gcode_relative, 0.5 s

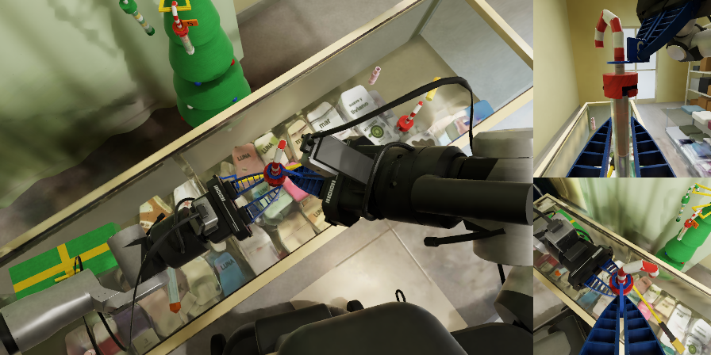R 316 -53 353, 41 57 -71, 83 -56 2, 4. L 337 -19 266, 25 -95 18, -97 -26 0, 22. Camera 186 31 910, 25 -6 -97, -25 -97 0

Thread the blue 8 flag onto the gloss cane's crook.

T1 G91 G1 X0.6 Y-0.2 Z-7.0 A0.0 B0.0 C0.0 S0.0
T2 G91 G1 X0.0 Y0.0 Z0.0 A0.0 B0.0 C0.0 S0.0
